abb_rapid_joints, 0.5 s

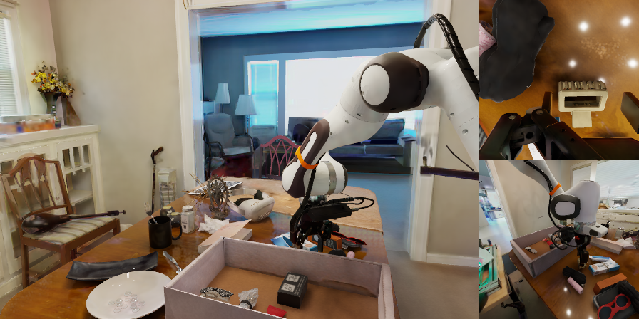R joints -32 33 -10 -110 11 143 -9, 460 -419 41, -1 2 -100, 65 76 1, 72. Camera 197 548 539, 47 -86 -19, -88 -48 -1
MoveAbsJ [-32.2,32.9,-10.4,-109.8,10.7,142.7,-8.9], vmax, fine, tool0;
g_MoveTo 72.5;

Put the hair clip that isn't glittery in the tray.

MoveAbsJ [-32.7,36.4,-9.8,-108.2,11.2,145.5,-9.5], vmax, fine, tool0;
g_MoveTo 71.9;
